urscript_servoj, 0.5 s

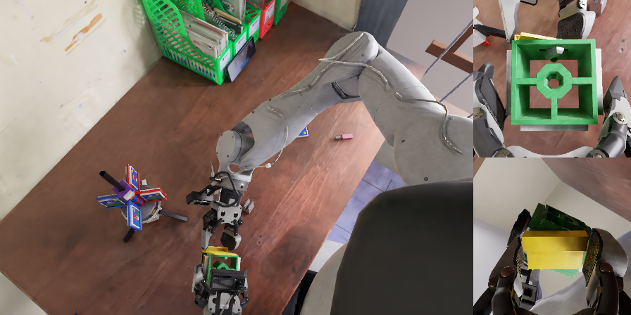R joints -29 -32 -6 -94 81 13 41, 301 -67 112, -6 93 -36, -70 -29 -65, 65. L joints 69 -44 -25 -121 76 -5 -24, 271 -22 118, 38 -76 -53, -93 -28 -25, 102. Camera 229 -14 903, 12 -34 -93, -94 -34 0
servoj([-0.4980, -0.5640, -0.1015, -1.6456, 1.4200, 0.2324, 0.7227]) # right
rq_move(117) # right
servoj([1.1992, -0.7715, -0.4326, -2.1190, 1.3335, -0.0791, -0.4125]) # left
rq_move(39) # left

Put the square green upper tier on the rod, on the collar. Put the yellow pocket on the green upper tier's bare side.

servoj([-0.4788, -0.5724, -0.1008, -1.6456, 1.5611, 0.4243, 0.6675]) # right
rq_move(203) # right
rq_move(125) # left
